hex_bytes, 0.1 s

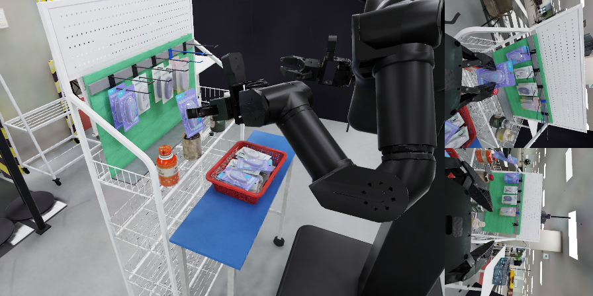R 205 340 1123, -96 -7 28, 29 -9 95, 89. L -85 380 795, -70 38 61, 69 13 71, 32. Camera 618, 0 54 84, 100 0 0

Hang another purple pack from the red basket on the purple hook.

8008008008008008000008437628558A98787FCCAE
